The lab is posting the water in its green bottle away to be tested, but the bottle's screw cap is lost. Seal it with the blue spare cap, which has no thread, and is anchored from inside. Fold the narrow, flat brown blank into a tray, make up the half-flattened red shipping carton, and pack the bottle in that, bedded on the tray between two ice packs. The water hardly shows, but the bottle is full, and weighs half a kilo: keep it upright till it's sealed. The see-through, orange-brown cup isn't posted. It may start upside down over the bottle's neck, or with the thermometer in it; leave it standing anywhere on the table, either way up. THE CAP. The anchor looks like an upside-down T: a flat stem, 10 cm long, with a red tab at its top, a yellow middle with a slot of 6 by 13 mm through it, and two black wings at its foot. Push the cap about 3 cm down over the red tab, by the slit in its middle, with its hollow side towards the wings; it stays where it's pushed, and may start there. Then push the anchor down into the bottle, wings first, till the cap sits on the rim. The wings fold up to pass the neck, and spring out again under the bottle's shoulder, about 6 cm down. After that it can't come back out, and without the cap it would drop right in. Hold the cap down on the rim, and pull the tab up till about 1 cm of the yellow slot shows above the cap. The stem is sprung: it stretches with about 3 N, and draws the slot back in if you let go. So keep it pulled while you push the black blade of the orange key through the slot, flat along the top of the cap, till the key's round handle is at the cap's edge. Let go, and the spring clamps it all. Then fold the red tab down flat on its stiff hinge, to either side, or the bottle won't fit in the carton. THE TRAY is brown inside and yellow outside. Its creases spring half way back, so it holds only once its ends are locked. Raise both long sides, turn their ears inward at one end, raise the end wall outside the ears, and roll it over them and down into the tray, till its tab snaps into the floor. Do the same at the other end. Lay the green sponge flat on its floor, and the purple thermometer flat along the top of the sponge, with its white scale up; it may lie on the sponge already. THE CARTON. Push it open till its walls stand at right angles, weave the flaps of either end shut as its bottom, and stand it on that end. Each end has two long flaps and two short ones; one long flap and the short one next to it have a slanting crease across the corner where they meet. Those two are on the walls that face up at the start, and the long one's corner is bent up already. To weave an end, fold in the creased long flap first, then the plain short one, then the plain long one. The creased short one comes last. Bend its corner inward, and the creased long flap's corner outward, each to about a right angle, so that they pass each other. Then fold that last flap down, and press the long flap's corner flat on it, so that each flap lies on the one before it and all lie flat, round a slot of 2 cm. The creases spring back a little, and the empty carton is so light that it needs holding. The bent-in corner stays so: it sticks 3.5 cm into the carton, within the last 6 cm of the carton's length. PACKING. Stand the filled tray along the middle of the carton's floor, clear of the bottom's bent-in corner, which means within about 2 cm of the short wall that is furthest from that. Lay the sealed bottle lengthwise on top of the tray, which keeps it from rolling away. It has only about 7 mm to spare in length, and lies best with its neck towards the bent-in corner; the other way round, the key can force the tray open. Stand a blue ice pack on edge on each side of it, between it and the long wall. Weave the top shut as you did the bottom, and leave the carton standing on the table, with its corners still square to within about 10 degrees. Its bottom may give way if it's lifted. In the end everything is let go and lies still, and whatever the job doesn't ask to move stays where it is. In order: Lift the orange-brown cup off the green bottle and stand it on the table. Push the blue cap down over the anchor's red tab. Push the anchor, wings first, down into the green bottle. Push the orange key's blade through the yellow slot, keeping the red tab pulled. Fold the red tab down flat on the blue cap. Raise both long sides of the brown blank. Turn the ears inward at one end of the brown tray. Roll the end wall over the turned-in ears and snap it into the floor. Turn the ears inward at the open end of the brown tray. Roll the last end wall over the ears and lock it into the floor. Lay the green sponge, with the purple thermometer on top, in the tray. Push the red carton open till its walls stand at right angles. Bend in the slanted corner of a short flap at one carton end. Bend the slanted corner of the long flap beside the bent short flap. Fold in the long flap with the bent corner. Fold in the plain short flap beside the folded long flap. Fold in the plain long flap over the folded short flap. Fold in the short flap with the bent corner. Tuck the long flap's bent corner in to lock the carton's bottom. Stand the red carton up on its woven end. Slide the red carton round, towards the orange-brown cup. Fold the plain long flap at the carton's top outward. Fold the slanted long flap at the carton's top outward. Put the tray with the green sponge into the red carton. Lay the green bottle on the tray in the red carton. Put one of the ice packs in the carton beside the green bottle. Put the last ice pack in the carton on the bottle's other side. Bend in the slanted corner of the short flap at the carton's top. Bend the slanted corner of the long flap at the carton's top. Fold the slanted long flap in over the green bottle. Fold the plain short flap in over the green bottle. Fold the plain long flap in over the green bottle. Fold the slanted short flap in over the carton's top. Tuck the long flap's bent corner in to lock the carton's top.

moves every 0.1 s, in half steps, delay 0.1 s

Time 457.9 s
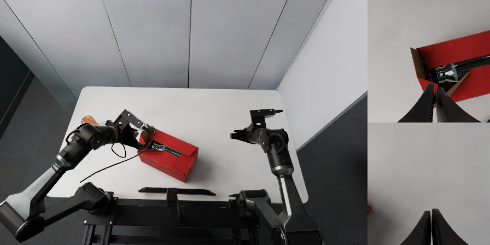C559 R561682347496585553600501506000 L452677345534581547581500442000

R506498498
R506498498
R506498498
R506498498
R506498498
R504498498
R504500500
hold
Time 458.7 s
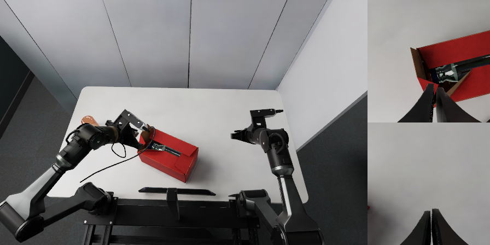C559 R562682346497585552600500506000 L452677345534581547581500442000

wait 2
L497520522496492494500
L494538544493486488500
L491554561489480485500
L494546540492486490500
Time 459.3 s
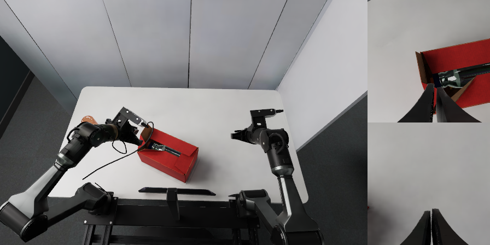C559 R562682346497585552600500506000 L452679349535580549584496446000

L494548540488488497500
L490552547486488499500
L487560559482484499500
L492542542488488499500
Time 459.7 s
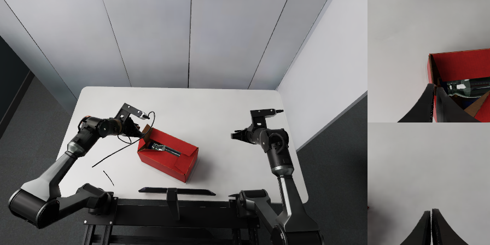C559 R562682346497585552600500505000 L450688357533583545588489454000

L498544536484492503500
L502552538480496507500
L502550534482496507500
L513552511482502507500
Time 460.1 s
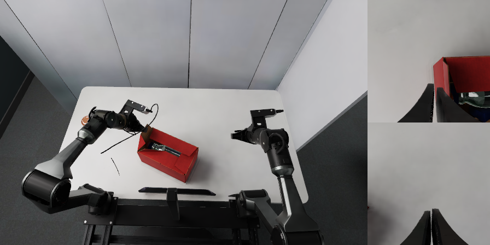C559 R562682346497585552600500505000 L450697364529588538590487459000

L524552493482508507500
L545534480488516505500
L561516469494522502500
L566512467496524502500
